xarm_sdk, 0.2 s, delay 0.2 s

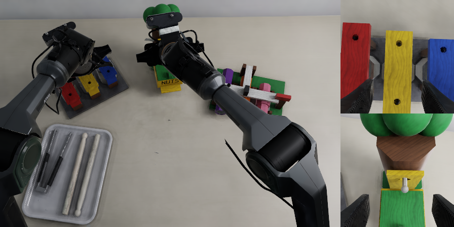R 494 10 174, 65 13 -75, 19 -98 -1, 66. L 460 239 134, 34 21 -92, 53 -85 0, 51. Camera -2 1 856, 41 0 -91, 0 -100 0
right.set_servo_cartesian([493.8, 9.5, 174.2, -179.5, -41.8, 10.8])
right.set_gripper_position(587)
left.set_servo_cartesian([460.0, 239.3, 134.0, 179.8, -23.6, 31.9])
left.set_gripper_position(457)

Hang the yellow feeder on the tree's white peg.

right.set_servo_cartesian([493.0, 5.9, 175.0, -179.9, -41.3, 10.6])
right.set_gripper_position(586)
left.set_servo_cartesian([460.0, 239.4, 133.9, 179.8, -23.6, 31.9])
left.set_gripper_position(464)
